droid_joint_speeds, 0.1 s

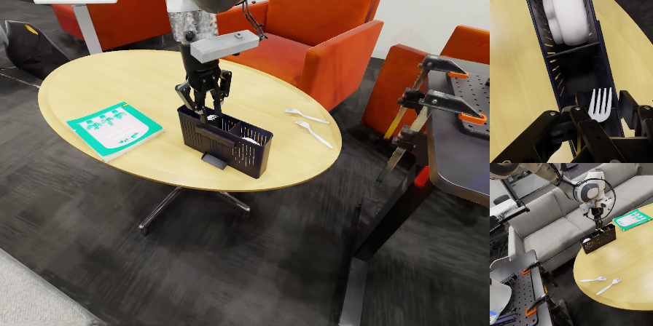R joints 17 61 0 -80 7 133 32, 637 215 129, -16 6 -99, 36 93 0, 39. Camera 358 622 453, 29 -65 -70, -90 -44 3

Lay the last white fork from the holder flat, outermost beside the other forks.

[0.01, -0.01, -0.01, 0.00, 0.01, 0.00, -0.01, 0.55]
